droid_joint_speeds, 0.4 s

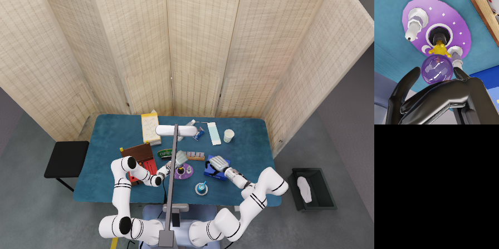R joints 52 -46 -11 -115 -79 56 9, 349 -188 202, -27 65 -71, 89 45 8, 36, tips -24 100 116, -42 128 139, -43 79 93, -54 79 74, -68 84 61. L joints -91 -87 -2 -98 16 52 62, 424 -7 124, -18 -17 -97, 70 -72 0, 45, tips 33 89 124, 53 129 137, 49 78 87, 63 78 74, 72 83 55. Camera -123 -33 1402, 56 -2 -83, 0 -100 2

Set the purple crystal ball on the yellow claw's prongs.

[0.00, 0.00, 0.00, 0.00, 0.00, 0.00, 0.00, 0.59, 0.000, 0.000, 0.000, 0.000, 0.000, 0.000, 0.000, 0.000, 0.000, 0.000, 0.000, 0.000, 0.000, 0.000, 0.000, 0.01, -0.09, 0.01, 0.09, 0.03, 0.01, 0.00, 0.70, 0.000, 0.000, 0.000, 0.000, 0.000, 0.000, 0.000, 0.000, 0.000, 0.000, 0.000, 0.000, 0.000, 0.000, 0.000]
